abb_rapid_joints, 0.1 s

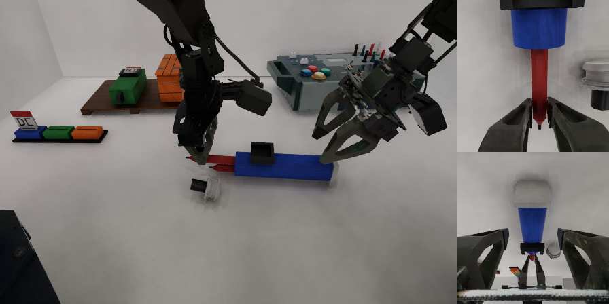R joints 14 8 54 61 31 56, 247 -122 73, 4 50 -86, -100 9 0, 63. L joints -39 22 33 -1 34 58, 266 78 38, 0 0 -100, -100 9 0, 13. Camera -111 29 324, 80 1 -60, 0 -100 -1
T_ROB_R: MoveAbsJ [14.5,8.2,53.6,60.5,31.4,55.9], vmax, fine, tool0;
T_ROB_R: g_MoveTo 63.0;
T_ROB_L: MoveAbsJ [-38.7,22.2,32.7,-1.3,34.2,57.6], vmax, fine, tool0;
T_ROB_L: g_MoveTo 12.7;

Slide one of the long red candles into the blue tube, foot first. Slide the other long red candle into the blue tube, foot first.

T_ROB_R: g_MoveTo 63.9;
T_ROB_L: MoveAbsJ [-41.4,23.3,29.9,-0.8,35.8,54.5], vmax, fine, tool0;
T_ROB_L: g_MoveTo 0.0;
